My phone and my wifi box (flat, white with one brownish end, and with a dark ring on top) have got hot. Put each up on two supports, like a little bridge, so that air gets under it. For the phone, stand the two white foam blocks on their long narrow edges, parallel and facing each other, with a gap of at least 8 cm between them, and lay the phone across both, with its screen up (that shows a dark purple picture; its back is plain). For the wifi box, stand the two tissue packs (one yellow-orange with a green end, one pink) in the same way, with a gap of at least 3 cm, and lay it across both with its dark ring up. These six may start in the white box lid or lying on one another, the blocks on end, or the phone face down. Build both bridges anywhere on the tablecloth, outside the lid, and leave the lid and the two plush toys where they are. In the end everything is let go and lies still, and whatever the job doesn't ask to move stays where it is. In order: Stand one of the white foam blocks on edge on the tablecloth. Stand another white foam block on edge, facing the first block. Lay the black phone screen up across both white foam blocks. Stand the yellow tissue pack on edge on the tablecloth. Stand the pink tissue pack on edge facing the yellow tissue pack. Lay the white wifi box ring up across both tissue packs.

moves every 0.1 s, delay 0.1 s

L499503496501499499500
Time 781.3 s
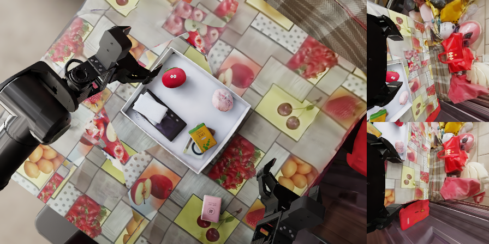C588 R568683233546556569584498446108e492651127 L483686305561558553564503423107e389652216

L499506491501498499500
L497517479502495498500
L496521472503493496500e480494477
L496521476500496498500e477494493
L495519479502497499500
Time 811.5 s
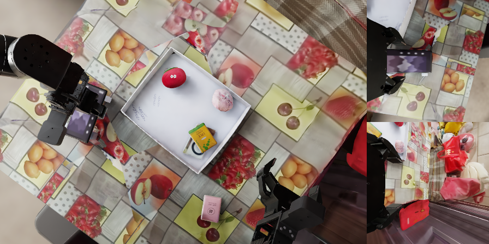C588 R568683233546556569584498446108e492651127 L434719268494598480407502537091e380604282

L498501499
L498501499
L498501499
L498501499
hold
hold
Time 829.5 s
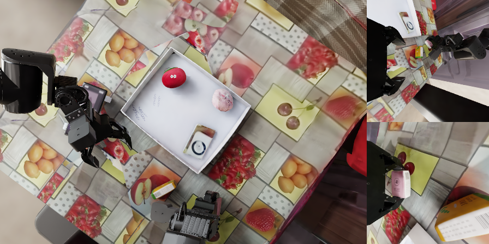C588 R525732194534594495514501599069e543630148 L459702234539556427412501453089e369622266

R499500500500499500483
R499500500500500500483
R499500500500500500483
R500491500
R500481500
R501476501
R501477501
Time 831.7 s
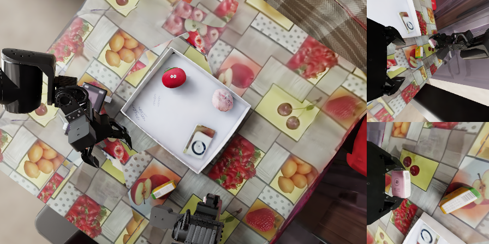C588 R523723194526597500518495598069e547626141 L459702234539556427412501453089e369622266

R487498500510508514490
R486498500510508515490
R487498499509508515490
R488498500509508514490
R488498501510508514490
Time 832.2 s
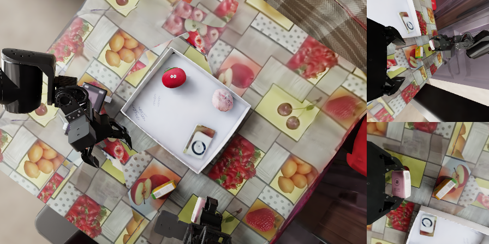C588 R516723195501599516535485593069e546623124 L459702234539556427412501453089e369622266

R487498500510508515490
R488498499509508515490
R490499499509508514490
R491500500509508514490
R490500499509508514490
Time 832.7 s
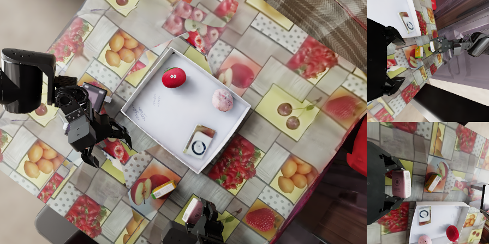C588 R509722196479591536552480583069e545619113 L459702234539556427412501453089e369622266

R491500499509509513490
R489500498509508514490
R489500498509508514490
R491501498508508514490
R489501498509508514490
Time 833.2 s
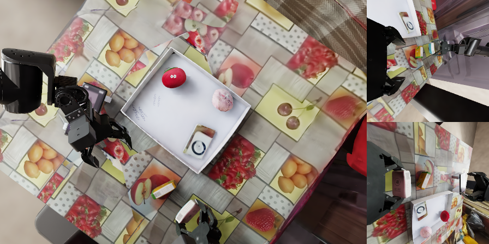C588 R503721197464575555569482570069e543618108 L459702234539556427412501453089e369622266

R489501500509508514490
R487501499509508515490
R488500500509508514490
R487501499509508514490
R488501500509508514490e475524502
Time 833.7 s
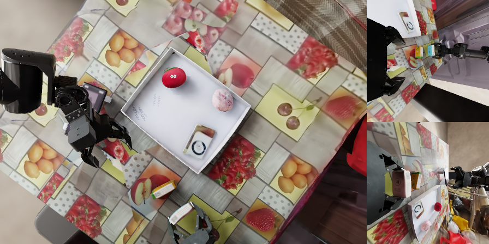C588 R498719198456553573582490556069e537625107 L459702234539556427412501453089e369622266

R489503500508507514490e472526504
R492509500506506510490
R494513500504504506490
R496509500502502503490
R498507501
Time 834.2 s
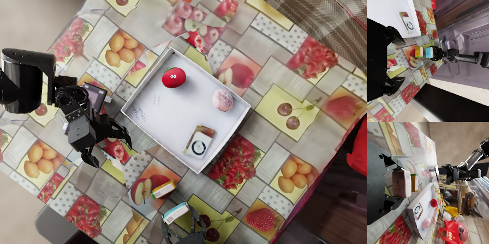C588 R494722198456536582588499547069e526635111 L459702234539556427412501453089e369622266

R499506502
R499507502
R500506502
R500505503
R500504503
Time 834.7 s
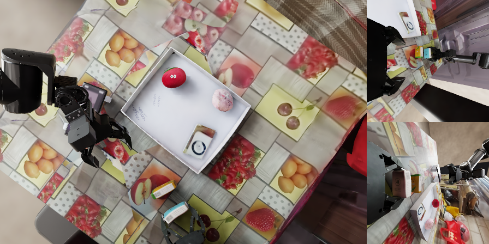C588 R493726197456536583588500547069e523639113 L459702234539556427412501453089e369622266

R500501503501500501520
R500499503501500501520
R500499503501500500516
R500499503500500500505
R500498502
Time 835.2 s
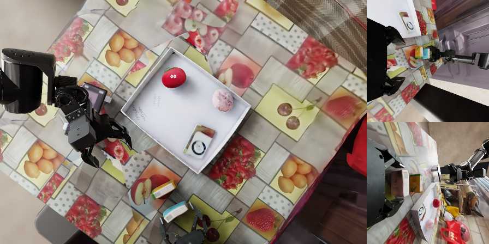C588 R493727197456535583588500547088e522640114 L459702234539556427412501453089e369622266

R500497502
hold
hold
hold
hold
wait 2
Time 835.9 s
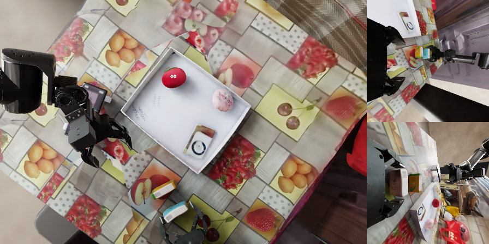C588 R493727198456535583588500547088e523639114 L459702234539556427412501453089e369622266

R501494496
R503488492
R507478486499501500500
R509470483
R509474493495504501500
R509483506491507501500
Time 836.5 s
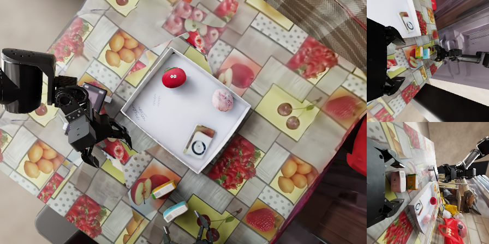C588 R498717193460539583590501543088e530630106 L459702234539556427412501453089e369622266

R505488520490509501500
R506493527488511500500
R506493532488511500495
R507493532488511500495
R508493533488511500495
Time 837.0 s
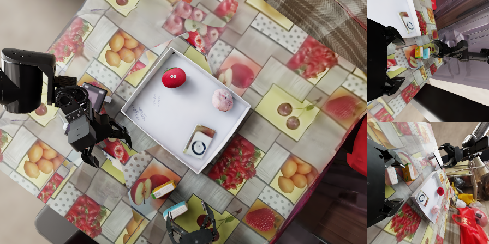C588 R502715204474556578596509525086e536623104 L459702234539556427412501453089e369622266

R507494534488511500500
R507494535488511500500
R507494535488511500500
R508494536489511500495e492522526
R508494537489511500495e489525531
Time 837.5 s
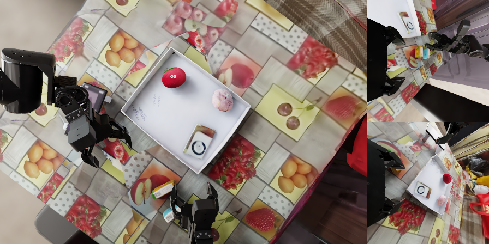C588 R506715218490576564599512501082e537628113 L459702234539556427412501453089e369622266

R508495536488512500495
R510497536488512500500
R510501535488512500500
R510504534488512500500
R508506532489511500500
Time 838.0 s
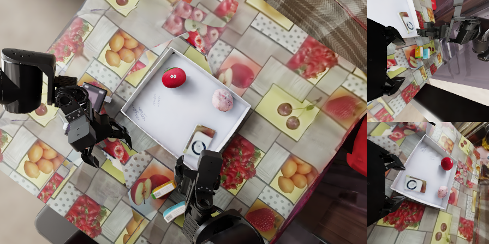C588 R510716234502590544597509476077e531639133 L459702234539556427412501453089e369622266

R508506528490510500500
R506505520492508501500
R505503517494507501494
R504504514494506500494
R502503512495504500500
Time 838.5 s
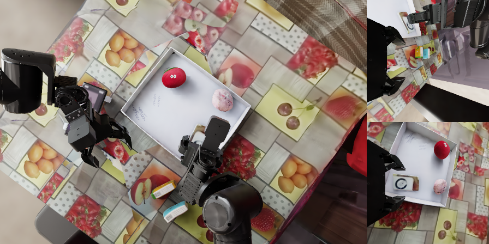C588 R513719244508596528592504461074e524643152 L459702234539556427412501453089e369622266

R502503510496504500500
R503502509497504500500
R501501507498502501500
R502501506497502500500
R502502507497503500500
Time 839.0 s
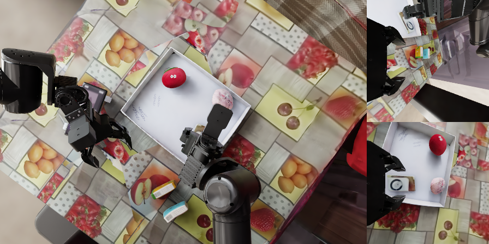C588 R514720248509597521590501456071e522643160 L459702234539556427412501453089e369622266

R501502508497503501500e503494514
R501501504e505495508
R502500502
hold
hold
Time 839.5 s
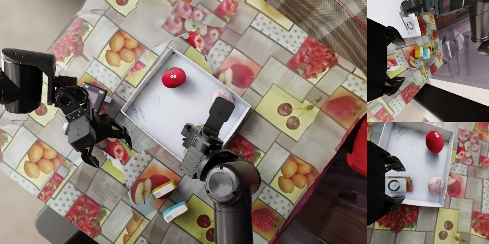C588 R515721250509598518588500453071e522641165 L459702234539556427412501453089e369622266

R500511500
R501520500
R501521499
R501518501
R499513502
R498508502
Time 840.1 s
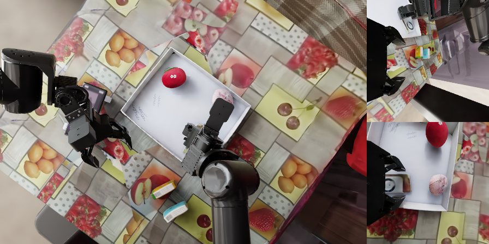C588 R516729250509598518588500453071e521641167 L459702234539556427412501453089e369622266

R498506502e504497504
R498506502e504496504
R501504500500500499474
R500502500500500499474
R499501500500500500483
